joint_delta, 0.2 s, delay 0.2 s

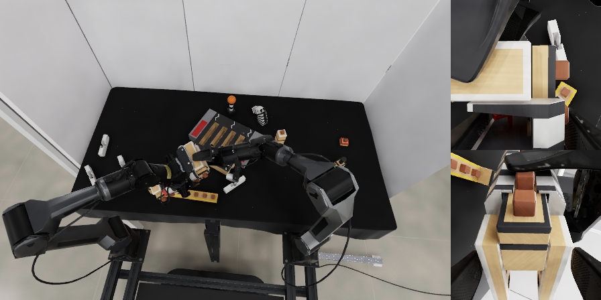R joints 32 97 -55 -88 -57 -49, 225 52 184, -7 95 -31, -28 28 92, 78. L joints -52 62 -41 1 36 13, 180 84 157, 36 -48 -80, -88 -47 -11, 61. Camera -158 -24 922, 50 0 -87, 3 -100 2

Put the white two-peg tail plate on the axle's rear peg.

R404453512461450551501 L502500497496499506459
